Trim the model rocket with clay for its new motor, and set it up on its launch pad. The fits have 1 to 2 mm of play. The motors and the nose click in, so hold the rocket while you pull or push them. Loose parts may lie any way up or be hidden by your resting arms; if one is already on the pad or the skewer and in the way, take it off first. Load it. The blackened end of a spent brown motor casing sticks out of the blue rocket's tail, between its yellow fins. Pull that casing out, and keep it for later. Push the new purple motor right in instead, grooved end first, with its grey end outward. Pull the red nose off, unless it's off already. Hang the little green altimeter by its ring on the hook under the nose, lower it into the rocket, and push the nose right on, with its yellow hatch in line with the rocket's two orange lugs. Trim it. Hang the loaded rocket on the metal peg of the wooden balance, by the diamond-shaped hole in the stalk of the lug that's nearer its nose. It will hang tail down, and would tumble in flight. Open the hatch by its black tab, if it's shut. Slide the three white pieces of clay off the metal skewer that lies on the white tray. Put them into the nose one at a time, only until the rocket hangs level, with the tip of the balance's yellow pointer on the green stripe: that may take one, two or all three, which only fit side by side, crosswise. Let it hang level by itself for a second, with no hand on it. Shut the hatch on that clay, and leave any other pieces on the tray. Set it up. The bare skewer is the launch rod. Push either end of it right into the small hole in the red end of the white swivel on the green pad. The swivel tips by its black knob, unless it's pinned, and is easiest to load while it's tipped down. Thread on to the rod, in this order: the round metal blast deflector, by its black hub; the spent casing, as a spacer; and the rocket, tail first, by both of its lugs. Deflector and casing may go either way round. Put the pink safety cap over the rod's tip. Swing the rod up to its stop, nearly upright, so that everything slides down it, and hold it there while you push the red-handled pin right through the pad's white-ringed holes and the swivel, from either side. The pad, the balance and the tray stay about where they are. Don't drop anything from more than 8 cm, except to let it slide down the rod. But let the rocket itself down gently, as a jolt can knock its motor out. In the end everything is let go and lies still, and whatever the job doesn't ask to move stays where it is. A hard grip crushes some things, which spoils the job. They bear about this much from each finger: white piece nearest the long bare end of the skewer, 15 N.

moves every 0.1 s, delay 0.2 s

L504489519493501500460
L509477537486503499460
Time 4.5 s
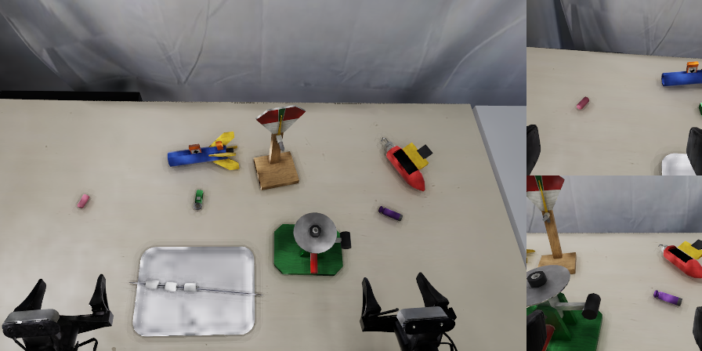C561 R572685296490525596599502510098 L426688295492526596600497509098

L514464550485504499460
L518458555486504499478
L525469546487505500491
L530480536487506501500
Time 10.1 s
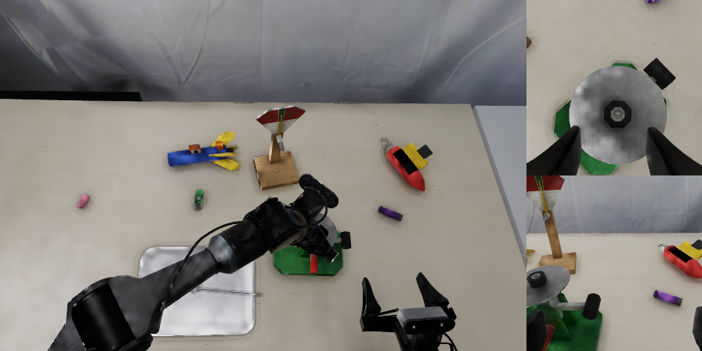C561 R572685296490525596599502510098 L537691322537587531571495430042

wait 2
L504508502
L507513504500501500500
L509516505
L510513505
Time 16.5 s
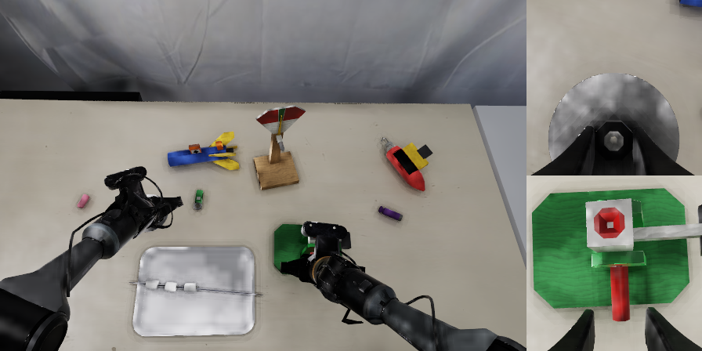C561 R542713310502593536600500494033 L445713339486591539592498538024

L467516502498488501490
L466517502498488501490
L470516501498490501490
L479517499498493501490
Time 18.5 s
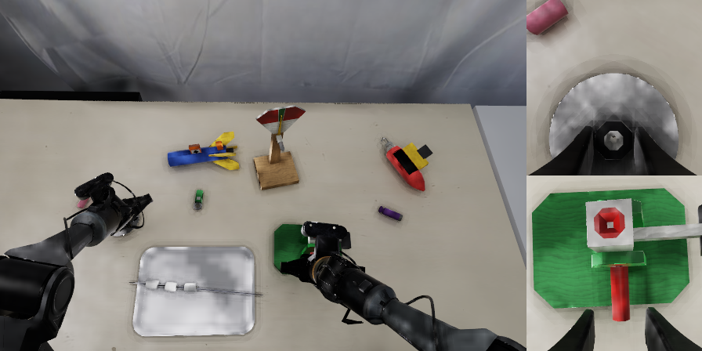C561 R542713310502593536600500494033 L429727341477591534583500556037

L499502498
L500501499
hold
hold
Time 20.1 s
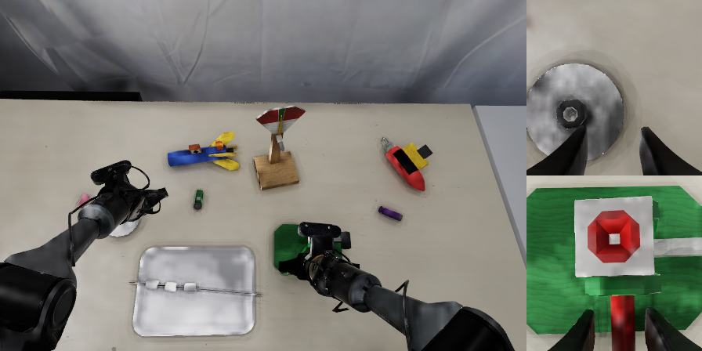C561 R542722313502593536600499496033 L441719344484594529592503540033

R502503498 L541499513493516498500
R502503498 L538499512494515498500
R501502498499500501467 L539499511494516498500
R501501499499500500467 L539499511494516498500
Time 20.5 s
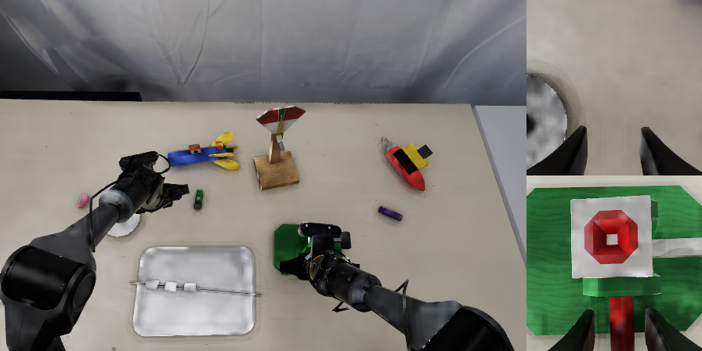C561 R542723313502593536600499496033 L453720349490596525597504523033

R500501499500500500482 L537499510494515498500
R500501499500500500486 L526498506496510498500
R500501499500500500486 L522498504496509498500
R500500499500499500486 L521497505496508498500
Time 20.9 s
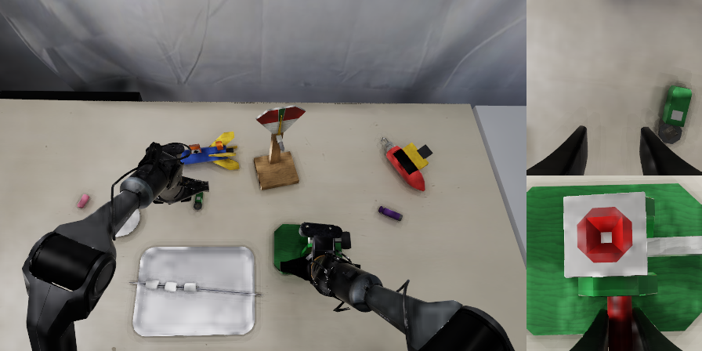C561 R542723313502593536600500496014 L463721353495598520600504508033

L521497505497508498500
L519497504497507498500
L517497503498506498500
L515496502498505499500
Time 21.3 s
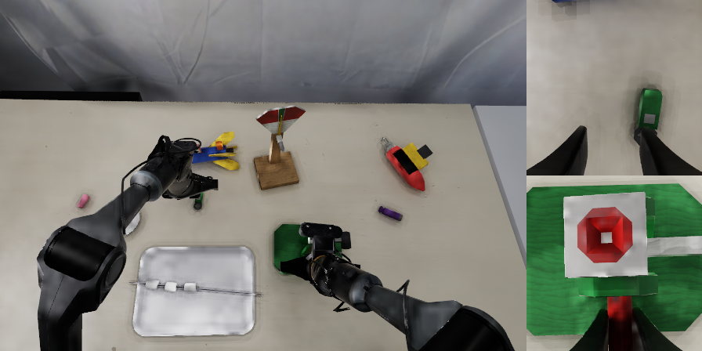C561 R542723313502593536600500496014 L468721355497599516600503501033

L514496502498505499500
L514496502498505498500
L514496502498505498500
L512496501499504498500
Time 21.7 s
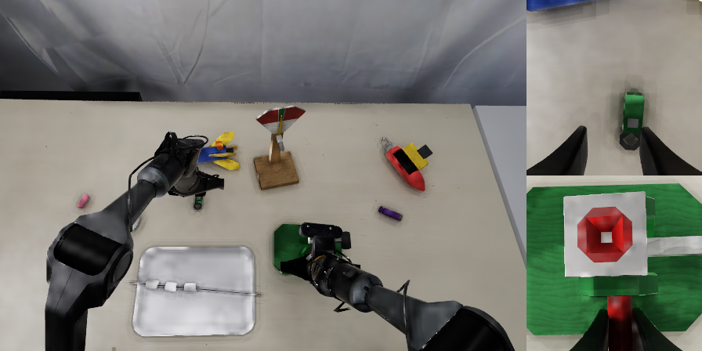C561 R542723313501593536600500496014 L471721356498599515600503496033

L509496500500503498500
L507496500
L506495500
L506496499
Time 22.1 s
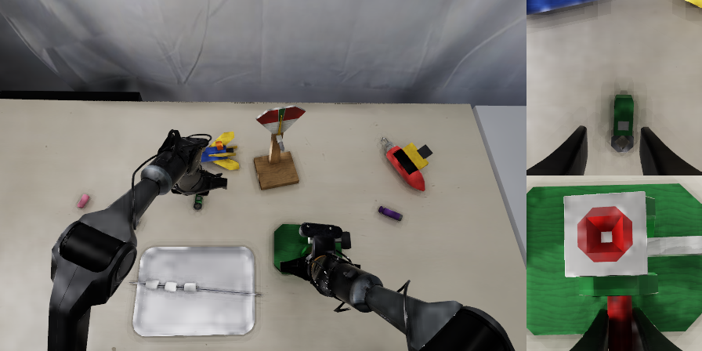C561 R542723313501593536600500496014 L473722356499599514600502494033

L506496499
L505496500
L503496500
L502497500
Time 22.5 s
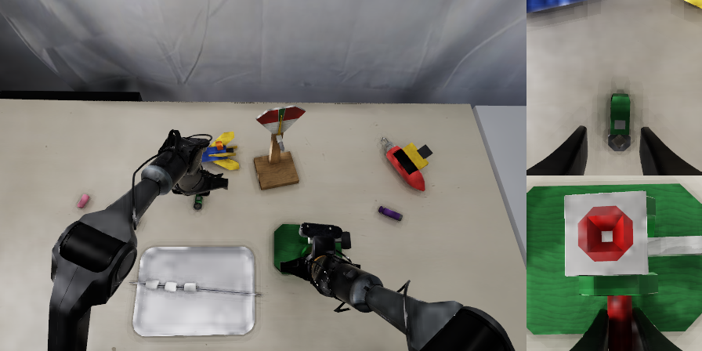C561 R542723313501593536600500497014 L474721356500599514600501493033

L501498500
L500498500
L500498501
L500498501
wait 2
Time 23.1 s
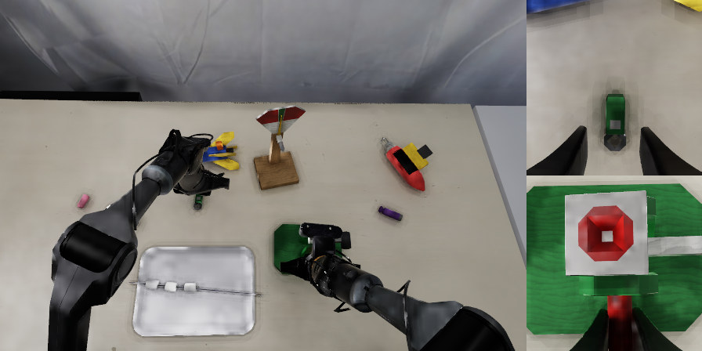C561 R542723313501593536600500497014 L474721356500599514600501492033

hold
R500500498 L500509501
R500501496 L501517502
R500501496 L501522502
R500500497 L500522502
R501500497 L500523501
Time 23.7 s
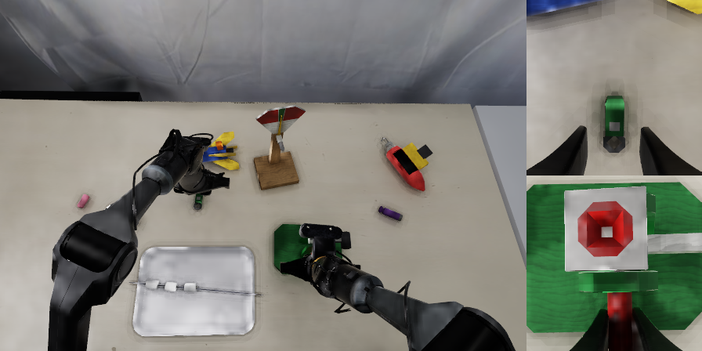C561 R542723312501593536600500497014 L474722357501599514600500492033

R500500497 L500521501
R500500497 L500519501
R500500498 L500519501
R500500498 L499518500
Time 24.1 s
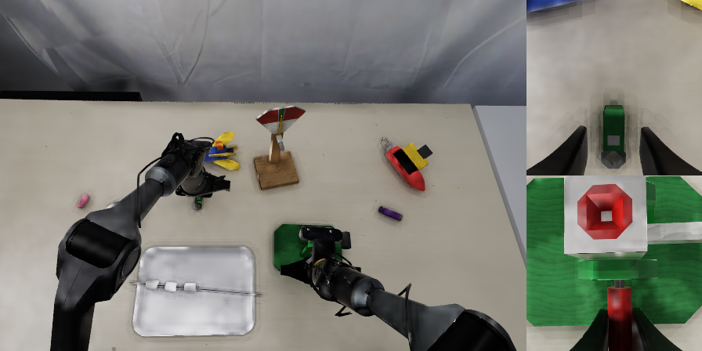C561 R542723311501593536600500497014 L474727357501599514600500492033

L499516500
R500500497 L499513499
R500500495 L499511499
R500500496 L499509499
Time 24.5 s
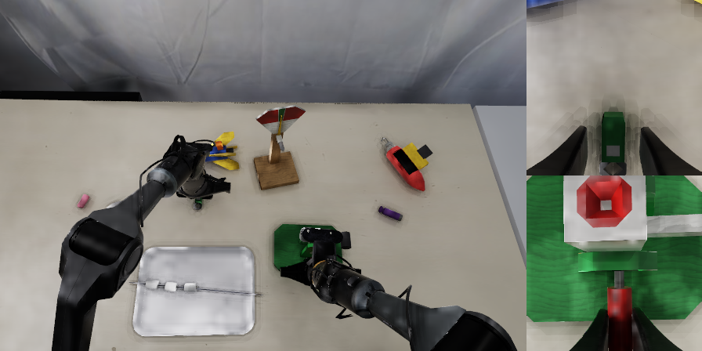C561 R542723311501593536600500497014 L475729358501599514600500492033

L499509499
L499509499499500501468
L499508499499500501468
L499505499499500501483
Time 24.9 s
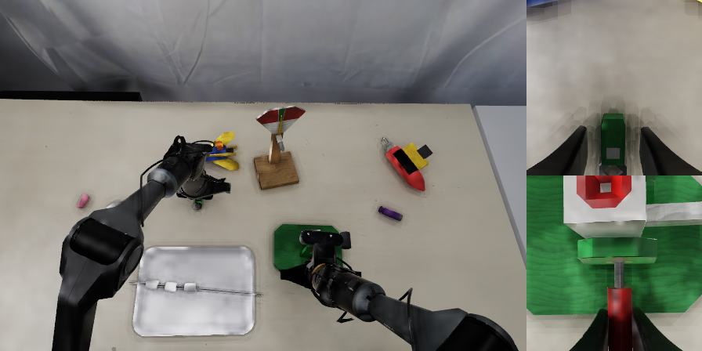C561 R542723309501593536600500497014 L475730358501599514600500492018

L500504500499501501487
L500504500499501501487
L500503499499500500487
L500503499
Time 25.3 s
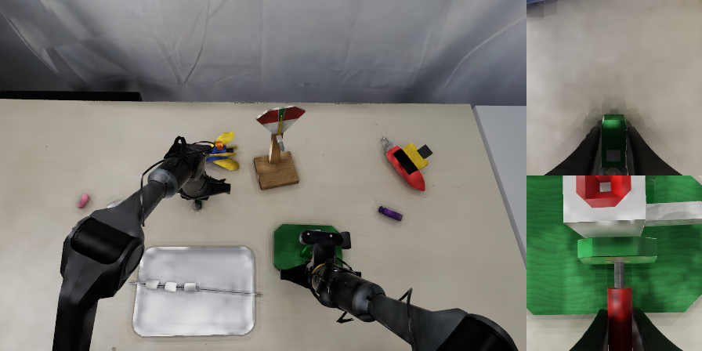C561 R542723309501593536600500497014 L475730358501599514600500492015

L500503499
L499503499
L499503499
L499503499
L499503499
L499502499
L500502499
L500502499
L500502500
L499502500
L499502499
L500502499
R499500496 L497490498500499500490
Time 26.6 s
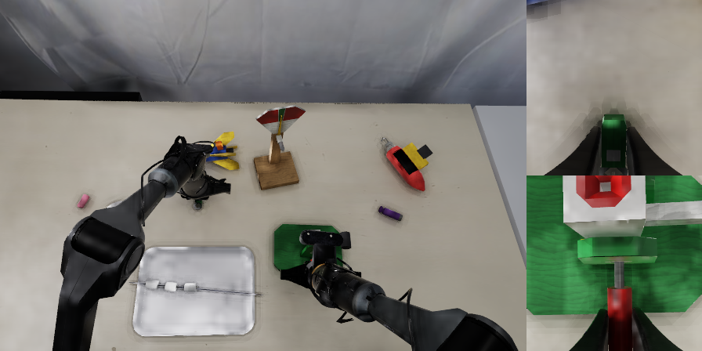C561 R542723309501593536600500497014 L475730358501599514600501492015

R499500491 L495478497500497500490
R500500487 L484475490500490500490
R500500485 L475473484500483500490
R500500486 L467470483501477500490
R500499486 L464468485503474499490
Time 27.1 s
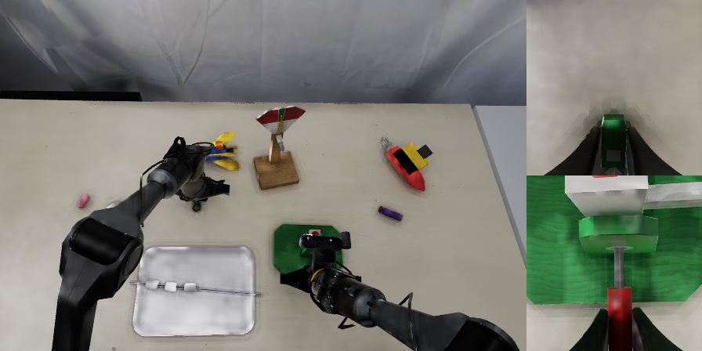C561 R542723306501593536600500497014 L472730354499599511600501499015

R500499482499501500490 L463469486504474500490
R499499479 L462470486504474500490
R497500474498507501490 L463471487505474500490
R495501471496514502490 L464471488505474499490
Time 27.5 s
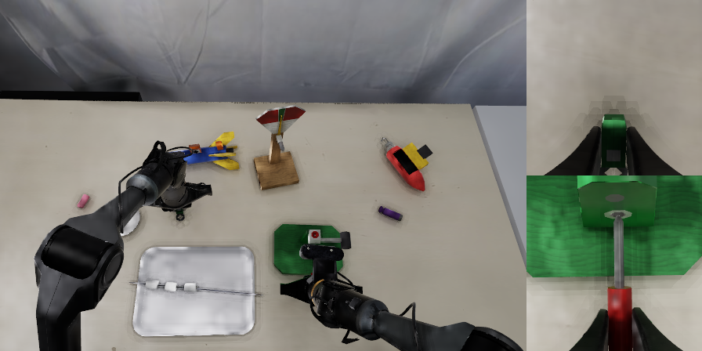C561 R542723300501593536600499497014 L461725346495600508596503527015

R495502468494520502490 L464473488505475499490
R494502467493523502490 L464475488505475499490
R494505472494521502490 L463478487505475500490
R493508478496517502490 L463480487505474500490
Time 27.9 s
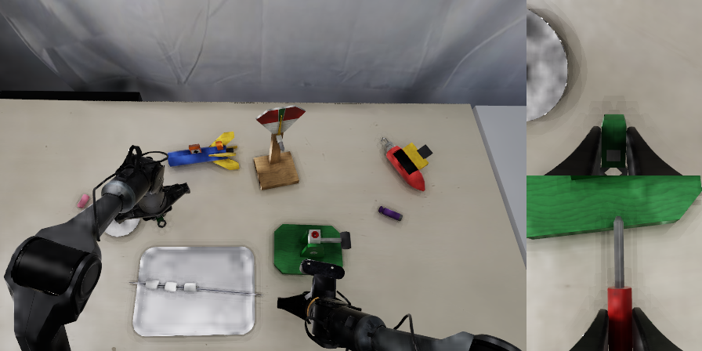C561 R541724290507595529598499481014 L449722340493600505585503553015

R493515488498511502490 L463483486505474501490
R495520494499506502490 L463486486505475501490
R495515498499503502490 L463489486505475501490
R495508500 L463491487505475500490
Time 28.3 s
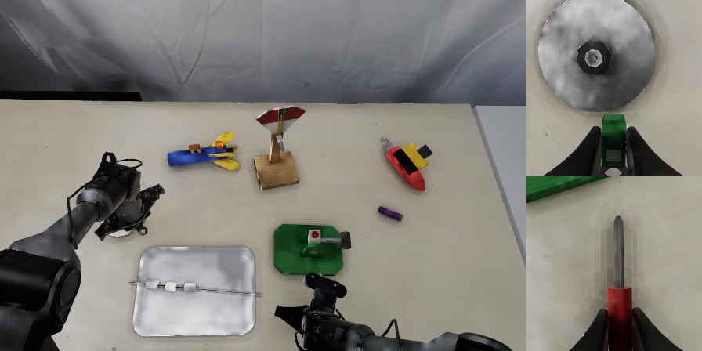C561 R541728284511596525594498466014 L438721333490599503566505575015

R496503501 L463493487506475501490
R497502500 L463494486506475501490
R496501500500499501516 L463494486505475501490
R496501501500499501516 L463495486505475501490
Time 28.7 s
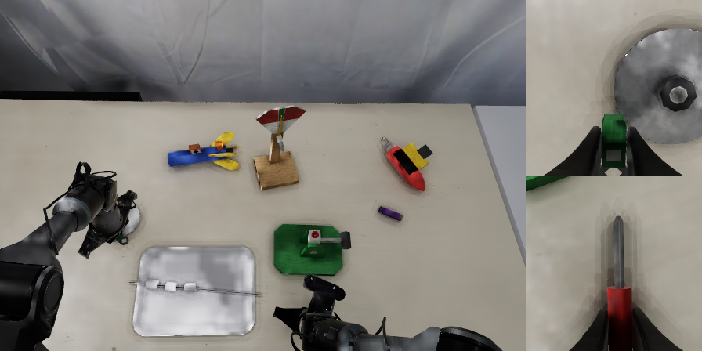C561 R540730284510596524594499465014 L427723327489599500542505590015

R497501501500499501513 L464495487505476501490
R498500501 L467495488505478502490
R498500500 L474493492505483502490
L479495495505487502490
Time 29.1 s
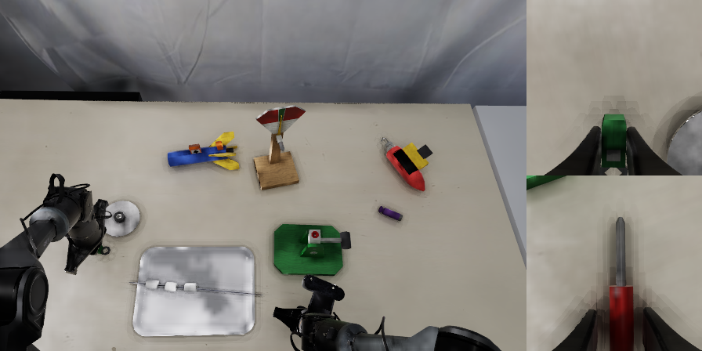C561 R540730284509597524594500466029 L417726320489599497516505599015

L483496498505489502490
L484497499504491502490
L488495500504494502490
L492497501503497501490
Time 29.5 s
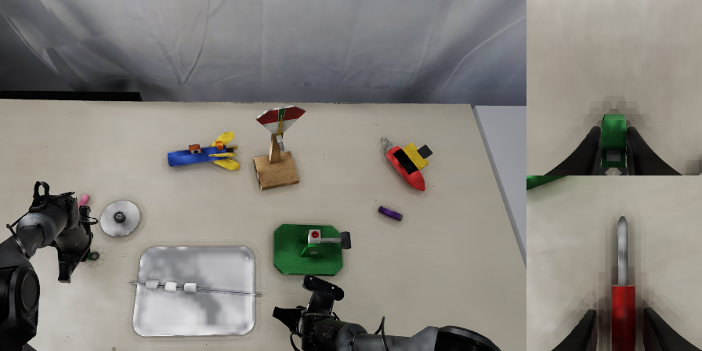C561 R540730284509597524594500466030 L412728318489599497503504600015

L494499501503498501490
L495500502503499501490
L496501502503499502490
L496501502502499502490
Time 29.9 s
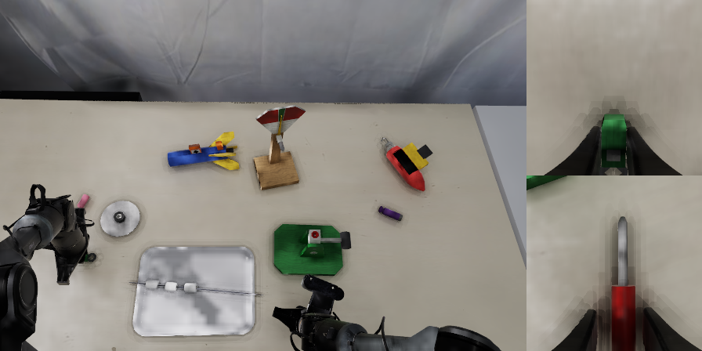C561 R540730284509597524594500466030 L410730318489599497500503600015

L496500502502499502490
L496499502
L496499501
L496499501
